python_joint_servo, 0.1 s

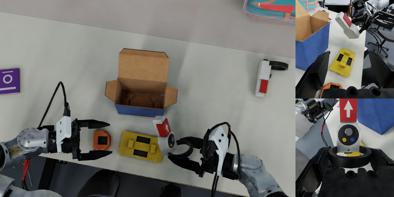R joints -54 -84 83 -15 88 -1 53, 211 -76 96, 3 94 -34, 78 -24 -58, 62. L joints -30 99 -86 -27 -65 -46 -27, 184 97 118, 36 -92 -17, -89 -39 23, 62. Camera 115 -26 899, 24 7 -97, 28 -96 0
right.servo_j([-0.935, -1.464, 1.450, -0.256, 1.539, -0.009, 0.921])
right.gripper.move(0.062)
left.servo_j([-0.530, 1.736, -1.501, -0.472, -1.138, -0.811, -0.471])
left.gripper.move(0.062)

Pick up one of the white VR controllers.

right.servo_j([-0.975, -1.383, 1.514, -0.254, 1.515, -0.110, 0.932])
right.gripper.move(0.050)
left.servo_j([-0.541, 1.666, -1.504, -0.417, -1.262, -0.797, -0.615])
